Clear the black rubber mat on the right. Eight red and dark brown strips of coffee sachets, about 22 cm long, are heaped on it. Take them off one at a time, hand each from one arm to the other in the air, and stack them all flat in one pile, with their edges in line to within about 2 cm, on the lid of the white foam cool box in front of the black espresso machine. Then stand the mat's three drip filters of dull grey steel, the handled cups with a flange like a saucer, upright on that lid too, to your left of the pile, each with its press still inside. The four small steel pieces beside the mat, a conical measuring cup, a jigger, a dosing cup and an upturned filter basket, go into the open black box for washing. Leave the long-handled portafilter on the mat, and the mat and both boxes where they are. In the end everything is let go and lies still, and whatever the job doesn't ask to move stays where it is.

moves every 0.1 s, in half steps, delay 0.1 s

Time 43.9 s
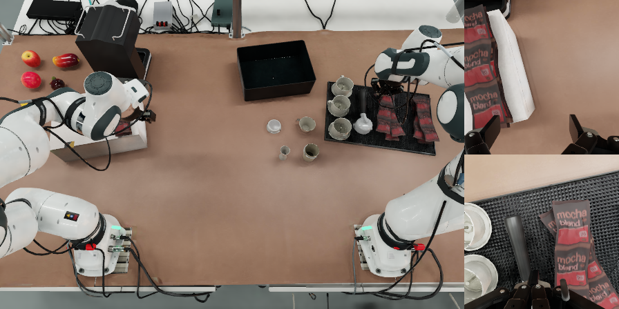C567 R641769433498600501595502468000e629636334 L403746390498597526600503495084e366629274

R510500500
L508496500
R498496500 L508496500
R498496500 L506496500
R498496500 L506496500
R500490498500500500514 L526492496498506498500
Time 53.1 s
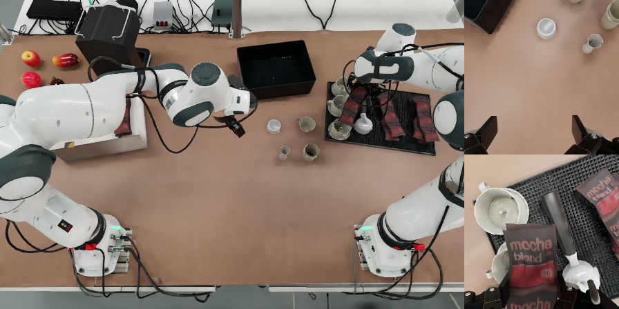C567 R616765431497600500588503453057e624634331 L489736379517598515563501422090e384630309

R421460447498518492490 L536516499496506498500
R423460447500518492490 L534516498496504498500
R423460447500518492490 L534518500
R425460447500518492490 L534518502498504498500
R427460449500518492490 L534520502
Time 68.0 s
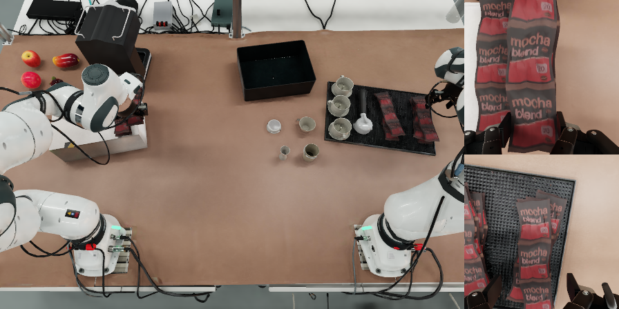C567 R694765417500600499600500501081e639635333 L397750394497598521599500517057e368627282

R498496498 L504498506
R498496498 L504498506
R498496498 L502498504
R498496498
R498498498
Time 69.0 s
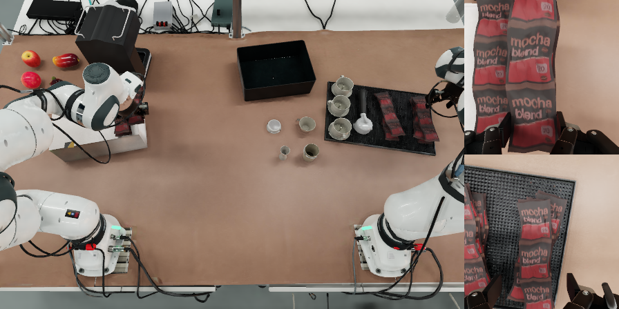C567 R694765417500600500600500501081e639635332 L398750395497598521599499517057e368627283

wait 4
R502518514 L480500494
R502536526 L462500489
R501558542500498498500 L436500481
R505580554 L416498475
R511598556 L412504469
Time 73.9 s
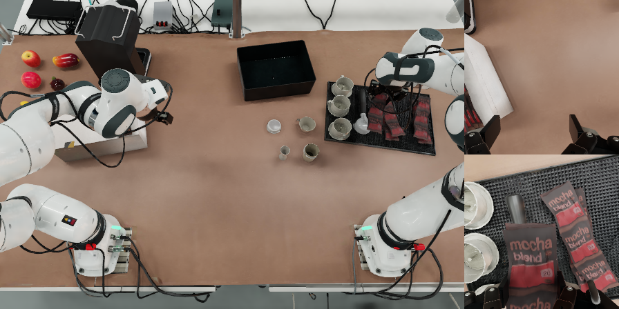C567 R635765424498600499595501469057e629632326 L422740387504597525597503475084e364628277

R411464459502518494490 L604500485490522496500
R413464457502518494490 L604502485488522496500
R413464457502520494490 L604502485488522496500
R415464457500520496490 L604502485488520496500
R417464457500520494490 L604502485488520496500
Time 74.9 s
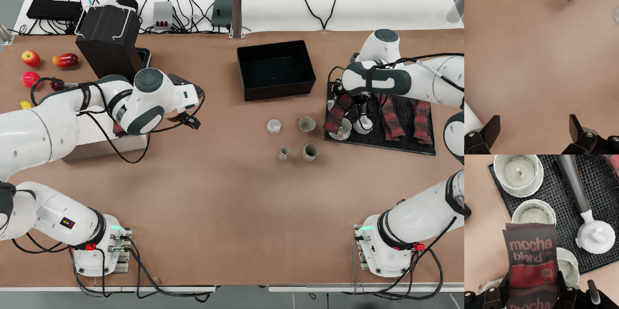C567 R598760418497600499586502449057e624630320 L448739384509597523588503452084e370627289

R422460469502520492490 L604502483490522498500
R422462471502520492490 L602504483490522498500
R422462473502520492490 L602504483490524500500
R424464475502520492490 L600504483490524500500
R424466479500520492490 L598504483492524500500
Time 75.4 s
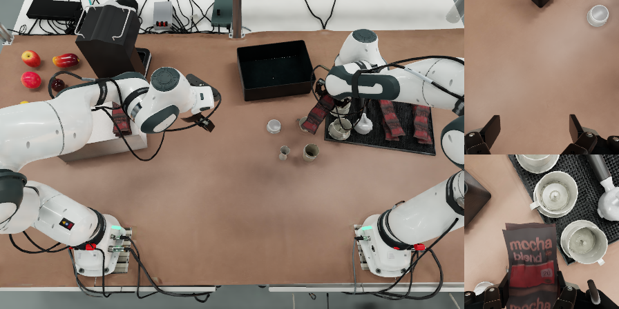C567 R580757415497600499580502440057e621630319 L462738383513597521581502441084e374627295

R424468481500520492490 L596504483492522502505
R424472483502520492490 L596502483492522502505
R422478487502520492490 L596502481492524504505
R420482489502520492490 L596502481492524504500
R420482491500520490490 L596504481492524504500
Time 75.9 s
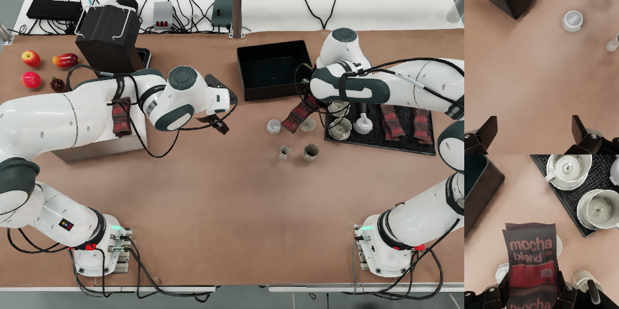C567 R563752411496600499574502432057e618631319 L475737382516597519573502431090e378628302

R418482491500520490490 L598504481492524502500
R418480493502520490490 L596510483492522502500
R418480495502520490490 L596514485492520502500
R420482491504520490490 L590526491492518504500
R424482489504518490490 L586536497492514504500
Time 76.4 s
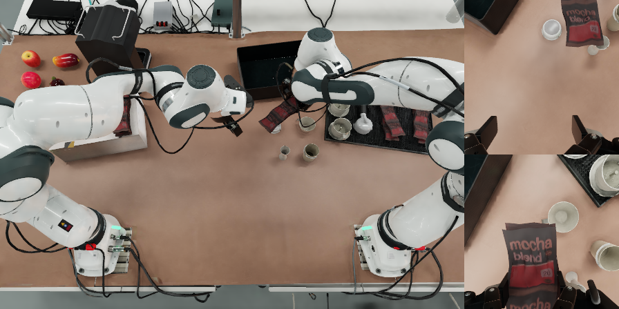C567 R545750408496600498566501425057e613633322 L488737381518597517564502423090e384630309

R450486491504514490490 L568534497492510502500
R460486487504510490490 L560538499492506502500
R470488488504510490490 L552536499492504502500
R472486486504508490490 L550532499494502502500
R478486488506508490490 L546528497494502500500
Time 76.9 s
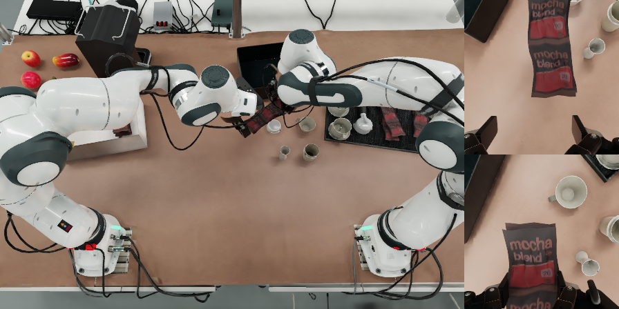C567 R533749405496600497562500421057e609634324 L495743383517597515560502420090e389633317

R482488488506506490490 L544524495
R488488490506506490490 L540522495
R492490492506504490490 L538520495
R496490494506504490490 L538518493
R494488492506504490490 L538518493
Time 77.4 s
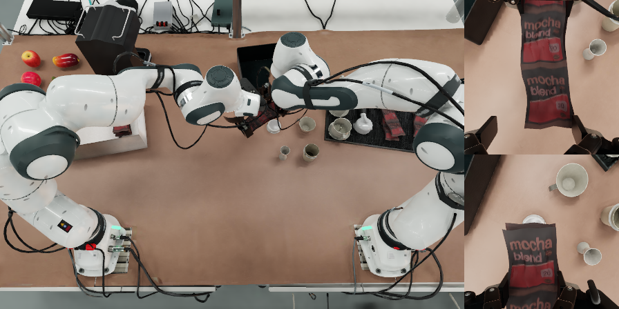C567 R528749402496600497561500421057e607635324 L497746385517598514558501419090e391635321

R490486490506506492490 L538520495
R490484490506506492490 L540520495
R494482494506506492490 L536520493
R500482500506504492490 L534518490496496500500
R504482502506504492490 L532518488496496500500
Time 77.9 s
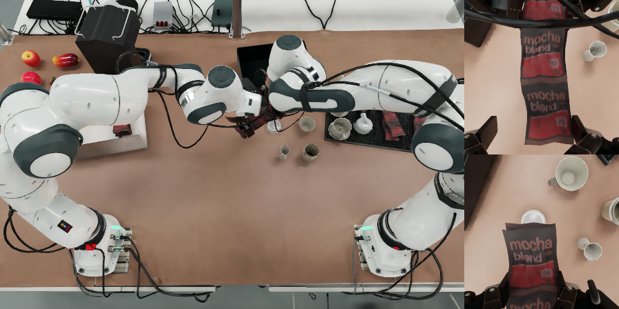C567 R525750400497600497561499421057e606635325 L498747385517598514558502418090e392636322

R506482502506504492490 L530516488496496500500
R506482502506504492490 L530516488496496498500
R504480502506504492490 L528514488496496498500
R506484502506504494490 L520508494
R508490500504504496490 L510500500
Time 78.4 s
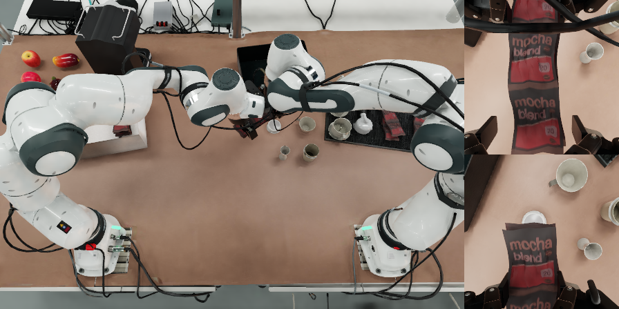C567 R525749400498600498561499420057e606635325 L501749384517598513559500419090e394637323

R510496498 L502494504
R512498496 L496492504
R510498496 L494492500
R508498496 L492494498
R508498496 L492496496
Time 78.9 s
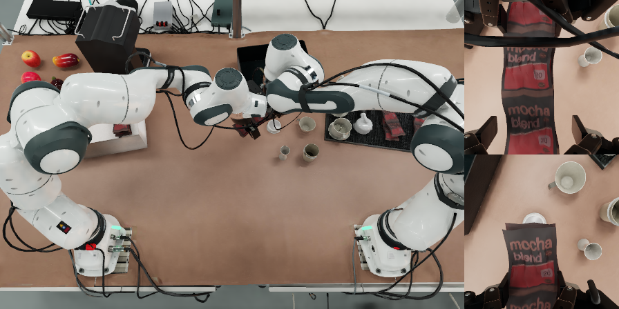C567 R525748401500600499559499420057e606635324 L503749384518598512560499420090e395638324

R508498496 L492496496
R508498496 L492496496
R506498498 L492496496
L492496496
L492496496
L492498496
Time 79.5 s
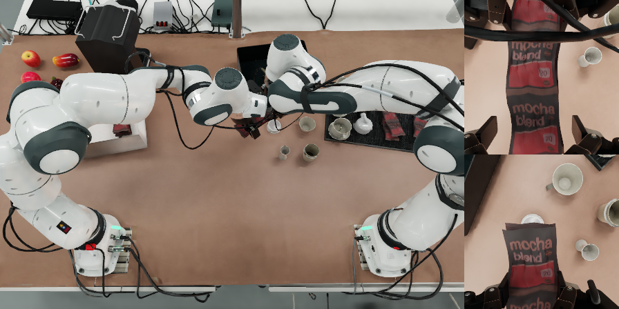C567 R526747400500600499559499419057e607635323 L503749384518598513560500420090e395638324

R496502502 L492500496
R496502502 L494502498
R496502502 L498502500
R496502502
R496502502
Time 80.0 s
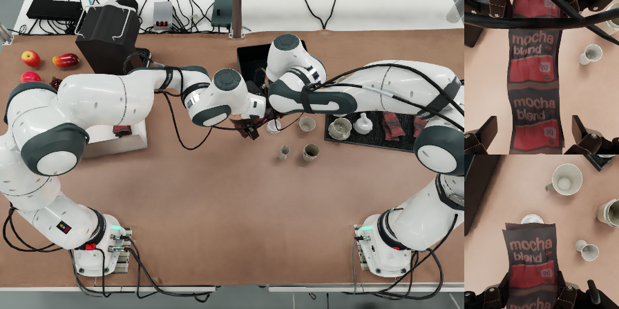C567 R526747400500600499559499419057e607635323 L502749384517598513559500420090e394637323

R496502502
R496502502 L502500502498500500460
R496502502 L502500502498500500460
R496502502 L502500500498500500460
R498502502 L504500500498500500460
R500504498 L502502502498500500460
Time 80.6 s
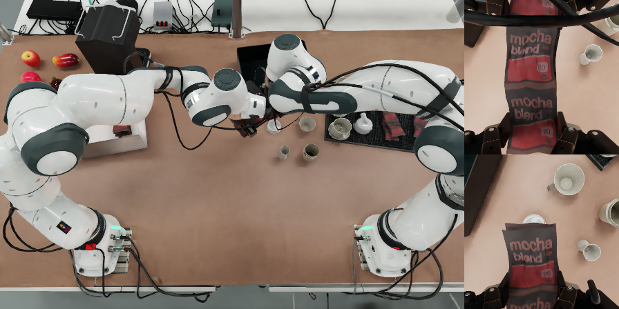C567 R526747401499600500559500419057e607635323 L502749384517598513560500420058e394637323

R500504498 L502502502498500500460
R500504498498498498519 L502502502498500500460
R500504498498498498519
R500504498498498498519
R500504498498498498515
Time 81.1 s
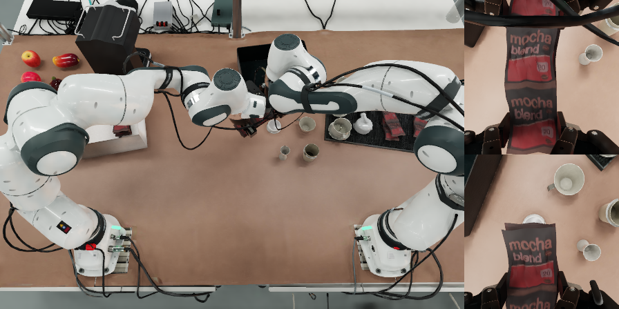C567 R526747400499600500559500419067e607635323 L502749384517598513560500420057e394637323

R514490510 L492500488
R530476522 L482500474
R552466535 L465500462
R569454543500496500500 L447498455
R585460539500490502500 L429492457502498500490
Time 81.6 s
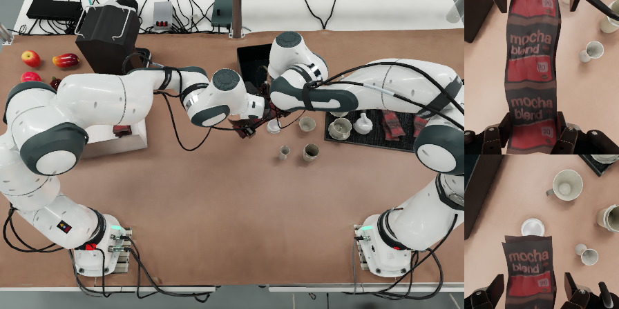C567 R529746403501600499560499420076e607634323 L500750382517598511560499420057e393637323

R594470529500486502500 L419486461504496498490
R598486515500482502500 L412482471506492498490
R600500503500480502500 L410482479506488496490
R600508499500478504500 L408482489506484496490
R598508499500478504500 L410484499506480496490
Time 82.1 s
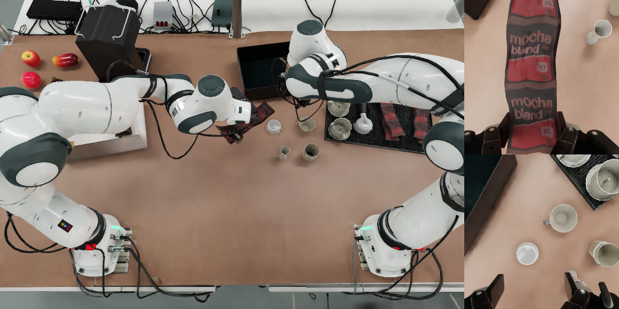C567 R546745410503600499568497427076e612633322 L488751378515598511565499424057e388632316

R596508503502478506500 L410484505508478496490
R594508503502478506500 L414484509508474496490
R594508505504478508500 L414484509506472496490
R594508503504478508500 L416484507506470496490
R592508503504478508500 L416484509506470496490
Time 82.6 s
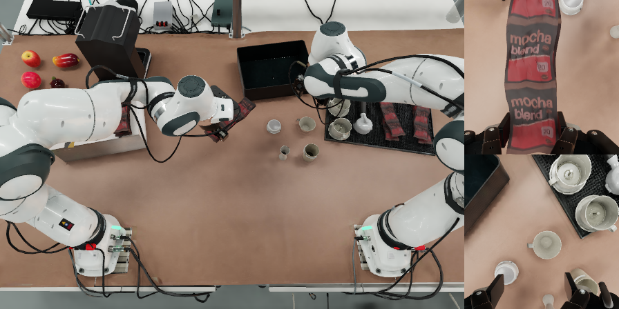C567 R564749412503600498579496438076e617631320 L474750379513598513574500433057e382629308

R592508503502480508500 L416482509506470496490
R590508503502480508500 L416482509506470494490
R590508505504480508500 L416482509508470494490
R588508505504478508500 L416482509508470494490
R588508505504478508500 L418482507508472496490
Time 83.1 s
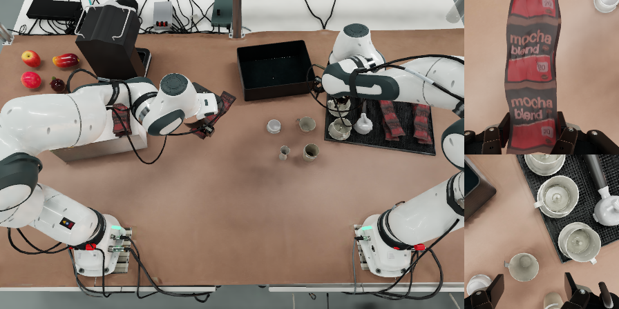C567 R582753414503600498587496451076e621630318 L460750382510598516584500446057e377628302

R588506505504478506505 L418482507508472496490
R588506507504480506505 L420482507508470496490
R588506507504480506500 L418482507506470494490
R590506507504478506500 L418484509506470494490
R590508507504478506500 L418484509506470494490
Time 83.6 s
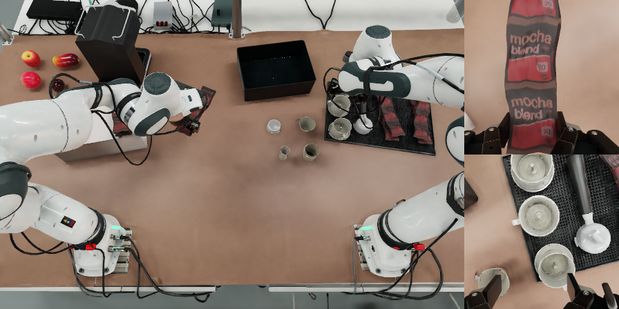C567 R599757417503600497593496464081e624630318 L446749385507598518592501460057e374627296

R590508509506478506500 L418484509508470496490
R590510509506478506500 L420482507508470496490
R588512511506480506500 L420482507508472496490
R588514511504480506500 L418482507508472496490
R588516515504480506500 L418482507506472496490
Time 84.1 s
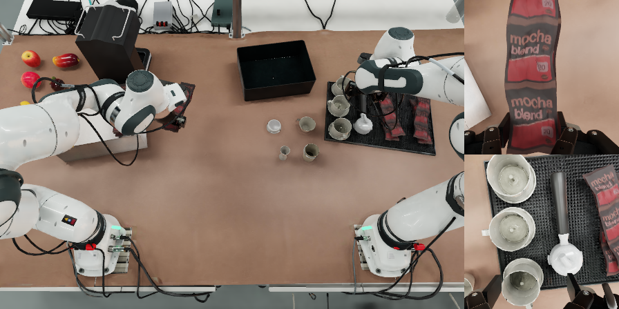C567 R617759418503600498598497479081e627630319 L432749388504598519597501476057e371627291

R588518517504478506500 L418482507506470496490
R586522521504478506500 L418482505506470496490
R586526521504480504500 L420484505506470498490
R586528523504480504500 L418484503506470498490
R586528525504480504500 L418484503506472498490
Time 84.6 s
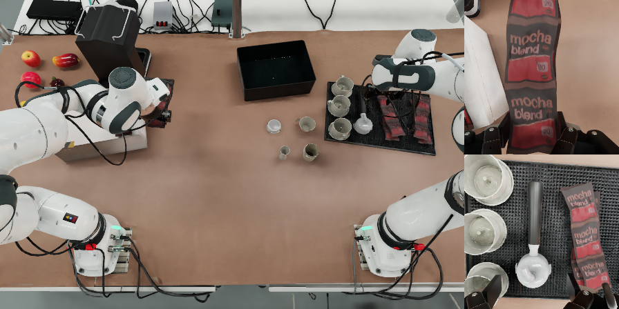C567 R634762420502600498600498494081e630630321 L419749391501598520600501492057e369627286

R586526529502480504500 L418484503506472500490
R562518529502488504500 L438484499506478500490
R556516531504490504500 L444484497506480500490
R548514531504490504500 L450484497506484500490
R546514529504490504500 L452484497506484500490
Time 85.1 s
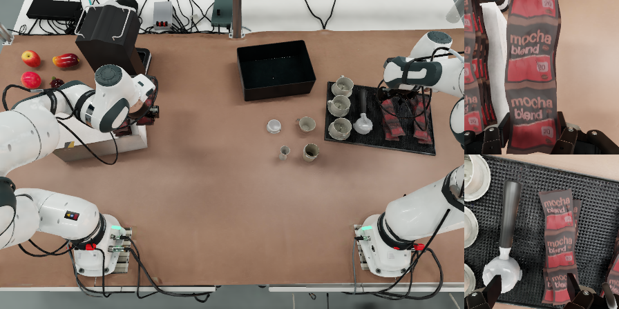C567 R648766421502600498600498506081e631632325 L408749393499598521600500506057e368627283

R542512525504492504500 L456484497506486502490
R538512525504494504500 L460484495506488502490
R532510522504496504500 L466484496506490502490
R528510522504496504500 L468484496506490502490
R526508522504498504500 L468484496506492502490
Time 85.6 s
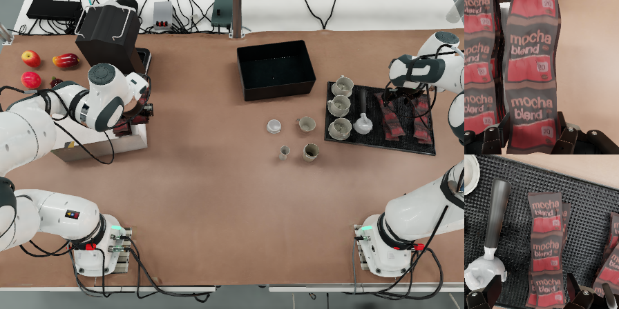C567 R654767422502600498599499513081e632633328 L403748394498598521599500513057e368627282

R526508522504498504500 L470484494504492502490
R526508522504498504500 L470484494504492502490
R524508522504498502500 L470484494506492502490
R518506520 L476484496506494502490
R512504518506502502500 L480486494506496502490
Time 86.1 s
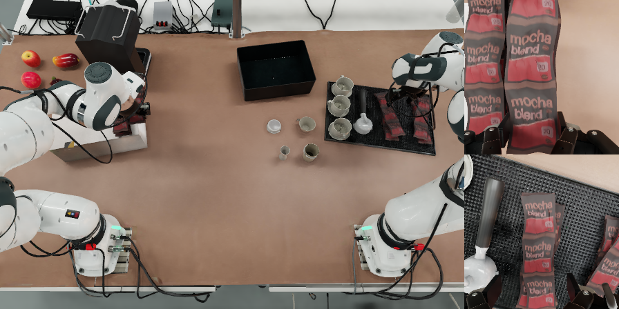C567 R658768423502600498599499516081e632634330 L400748394497598520599499516057e368628282

R508504518506502504500 L484486494506496504490
R508502516506502504500 L484486492506498504490
R508502516504502504500 L484486492506498504490
R508502516504502504500 L484486492506498504490
R506504514 L486486492506498502490
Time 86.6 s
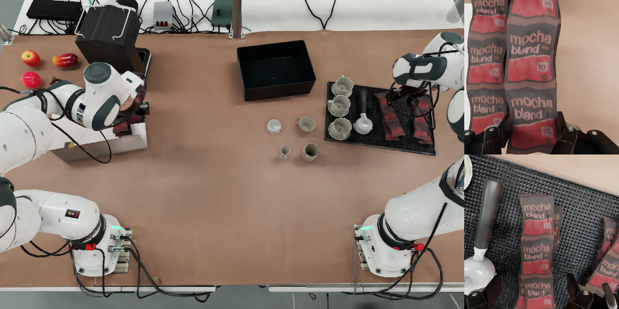C567 R659768424501600498599499516081e632634330 L399748394496598521599500517057e368628281

R504504510 L490490494
R502504506 L496494496
R498502504
L506502500
R496498500 L508504502
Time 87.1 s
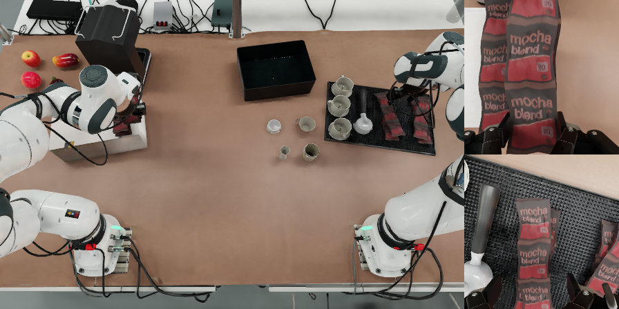C567 R660769425500600500599500515081e633634332 L397746393495597524598501518057e367628277

R496498498 L508504502
R496498498 L506504502
R496498498 L504504504
R496498498 L504504504
L502504504
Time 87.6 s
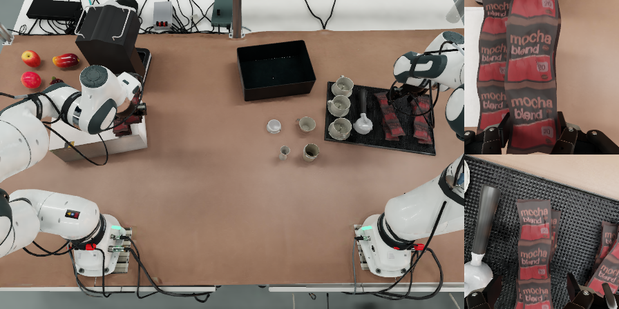C567 R659769426500600500599500515081e632635332 L397746393495597524598500518057e367628277

L502504504
L502504504
L502504504
R498514510 L484504500
R496532522 L466504498496500500490
R495554540 L442502493
R497572554 L424502487
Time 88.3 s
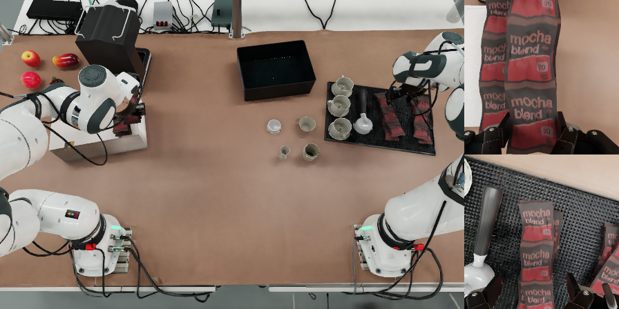C567 R658770426499600500599501515081e632635333 L395746393495597523598500519057e367628277

R501588556 L420512483496504500490
R503596554 L420518479
R505586540 L440522481
R508572528 L462522487504504502490
R508552518 L480520494506506502490
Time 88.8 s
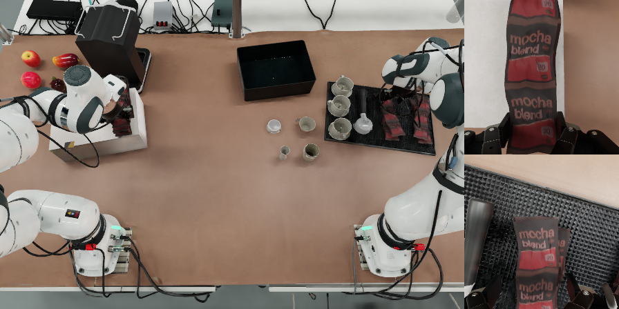C567 R657784433499600499599501515081e631642345 L384751391496598518598500521057e365628278

R508538512 L488520498506506502490
R506520510 L488512500506506502490
R504510510 L490508504504504502490
R502504510 L490504504
R502504508 L490504504
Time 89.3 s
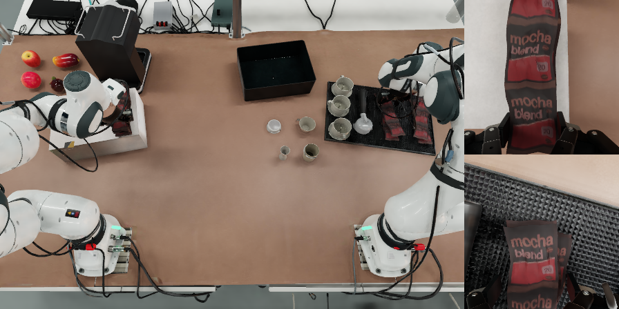C567 R658789434500600499599501515081e631646350 L383753390496598519598500520057e365628278

R502504508 L490504504
R502504506 L490504504
R502504506502500498460 L490504504504504502527
R502504504502500498460 L492504502502504500527
R502504502500500498460 L494504500502504500527
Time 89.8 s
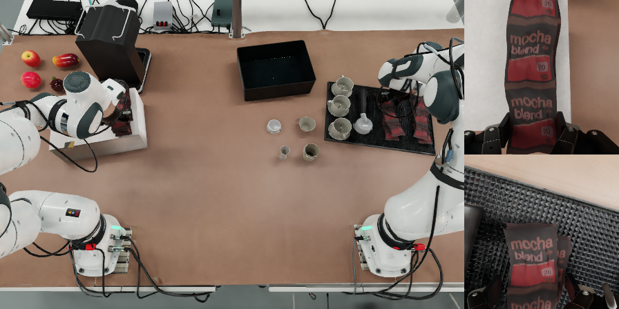C567 R658789435500600500599500515073e631646350 L383753390495598521598501519061e366628278

R500502500500500500460 L498502498500502500520
R500500500500500500460 L502484498500500498508
R500498500500500500460 L504464498
R500476500500500500460 L506438498
R500454500 L510416496498502498500
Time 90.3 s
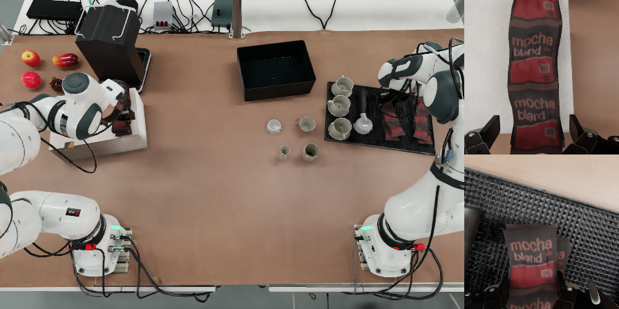C567 R658789435500600500599500515057e631646350 L382753391495598521598501518085e366628277

R498426498 L528410490498506498500
R496400494 L550414485500512498500
R482382482496506500490 L574436479500516496500
R472376474496508498490 L590458473498520494500
R451392463496516496490 L596474473496522494500
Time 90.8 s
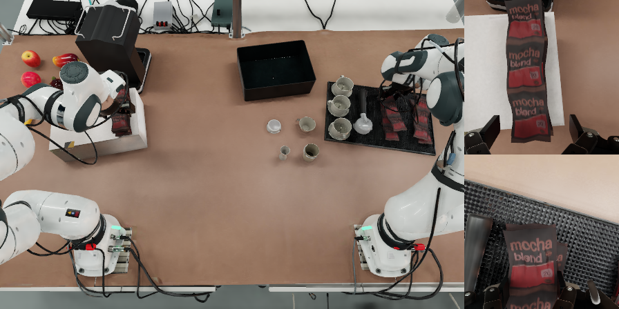C567 R657781438499600501599501515057e631643346 L386742392495597523599503512085e365630272

R433412457496520496490 L596480473494522494500
R419438447496524496490 L596482475494522494500
R415454443494526496490 L598482479494522496500
R415460441494526496490 L598484481494522496500
R417460441496526496490 L600488481492524496500
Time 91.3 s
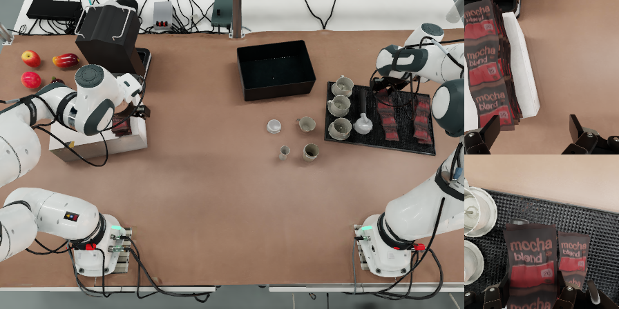C567 R642770436498600501600502503057e628637338 L401740389498597525600502497085e363630271

R417458443496526494490 L602492483492524496500
R417458445498526494490 L602494483490522496500
R417456445498526496490 L604494485490522496500
R417456445498528496490 L604494485490522494500
R419456445498528496490 L604494487492524494500
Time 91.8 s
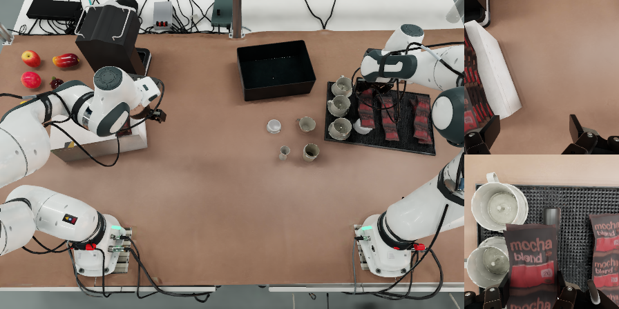C567 R625767432498600501599502488057e625635333 L416740387501597524598503482085e364629275

R421458445498528494490 L604494485492524496500
R421458447498526494490 L604494487492522496500
R423458447498526494490 L606492487492522494500
R425458449498526494490 L606494487492522494500
R427458449498526494490 L606494487492524494500
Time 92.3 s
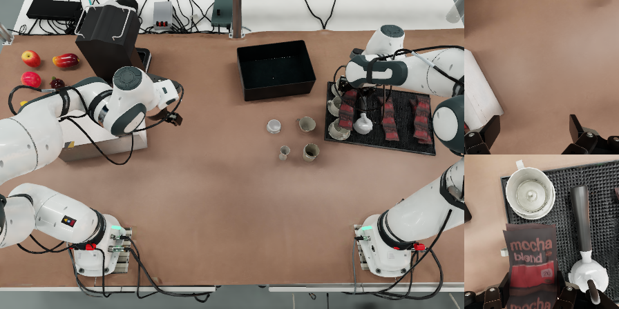C567 R606764428498600501596502473057e622633328 L431739386505597523595503468085e366628281

R427458449498526494490 L606494487494524496500
R429458451498526494490 L606494487494524496500
R429458453498528494490 L606494485494522496500
R431458455498528492490 L606494487494522496500
R431458459500528492490 L604494487494522496500
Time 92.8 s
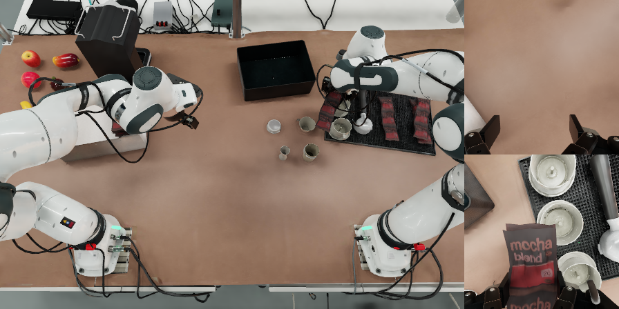C567 R589761423497600500591503459057e620632325 L447739384508597521589503454085e370627288

R429456461500526492490 L604494489494524496500
R429456463500526492490 L602494489494524498500
R430456465500526492490 L602494489494524498500
R432456467500528492490 L602492489496524498500
R432458469500528490490 L600492489496524500500
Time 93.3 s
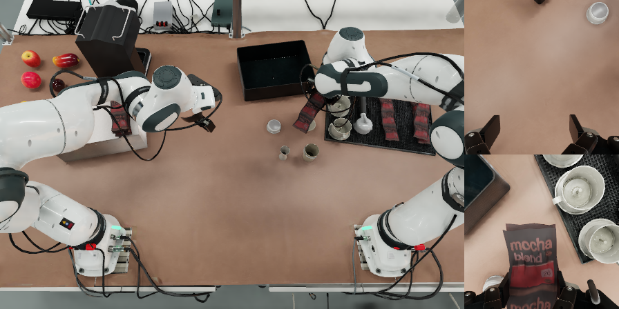C567 R571758418496600499584503445057e617632324 L463739382513597519581501441085e374627296

R432460471500528490490 L600492489496524500500
R430462473500528490490 L598494489496524502500
R430466477502528490490 L598494489496524502505
R430470479502528490490 L596494489496524502505
R430474481502526490490 L596496489496524504500
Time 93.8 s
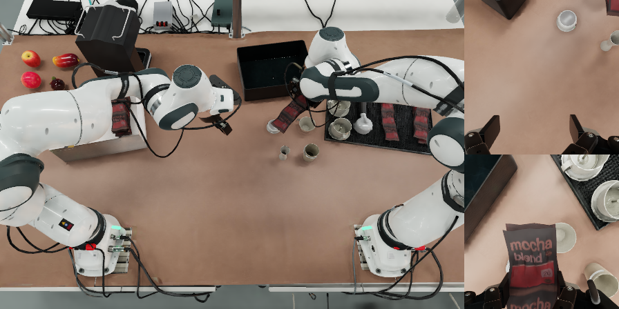C567 R554752412496600499574502433057e614632322 L479738381517597516571500430087e380628304

R428476483500526490490 L594496489496524504500
R428478483500526490490 L590506493496520504500
R430480483500524490490 L586516499496518504500
R454484489502518488490 L564516499496512504500
R462486487502514488490 L552524505496508506500
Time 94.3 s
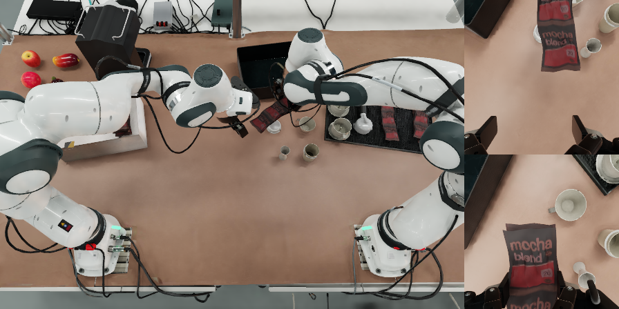C567 R538750407495600498565502424057e610634323 L493739381519597514562499421090e386631313

R472488486502510488490 L544526507498506506500
R474486486504510490490 L538524507498504504500
R480486488504508490490 L534520504
R486488488504508490490 L530516504
R492488490504506490490 L528510504
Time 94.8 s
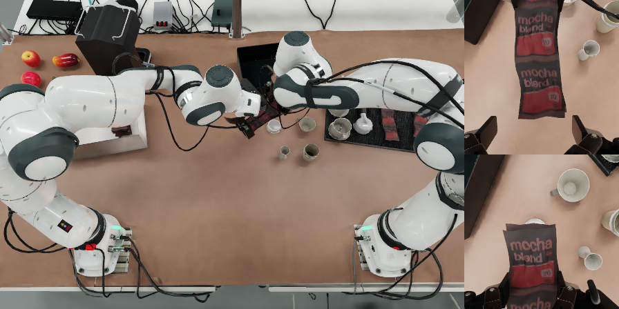C567 R529749403496600498562501421057e607635324 L498745383518598512559499419090e391635320

R496490492504506490490 L528508504
R498490494504506490490 L526506502
R498488494504506490490 L526506502
R498488496504506488490 L524508502
R500488496504504488490 L524508502
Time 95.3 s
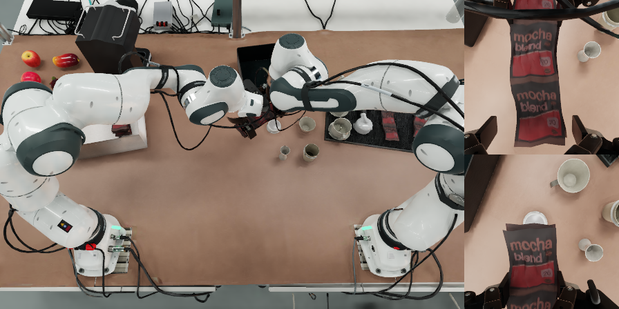C567 R526749401496600498561501421057e606635324 L500748384518598511558499418090e393636323

R504490498504504490490 L522504502
R508490502504504490490 L520500500502494502500
R512490504504506490490 L518496498502494502500
R514490506504506490490 L516494498502494502500
R514488504504506490490 L516494496500494502500
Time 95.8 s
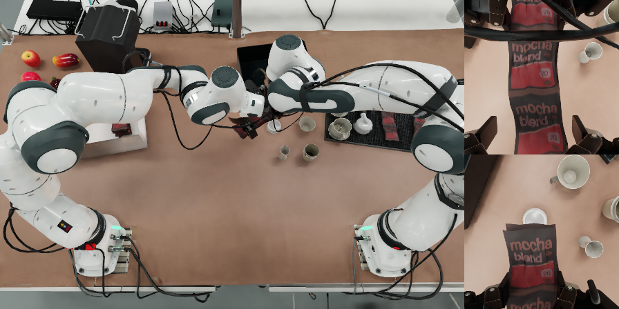C567 R524749400496600498561500421057e606635324 L501749385518598511557499418090e394637324

R514488504504504490490 L514494496500494502500
R510490504504504492490 L512496496
R506492502504502494490 L506498496
R504494500
R504498498
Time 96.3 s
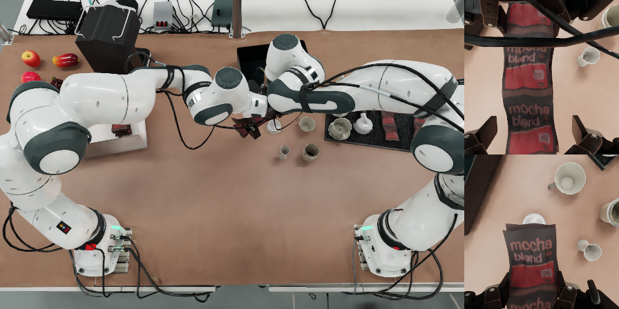C567 R525748401500600500560500420057e606635324 L504749384518598512559499419090e395638324

R504498498 L496500502
R504498500 L496500502
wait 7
L498502500
L498506502
L498506502
L498506502
L498506502
